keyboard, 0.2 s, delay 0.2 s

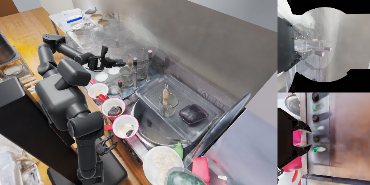R -185 1146 524, 76 -2 64, -64 -1 76, 59. L -122 776 989, 79 36 49, 55 -9 -83, 46. Camera 1078, 0 76 66, 100 0 0

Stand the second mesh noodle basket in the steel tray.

L> d11 f9 w17
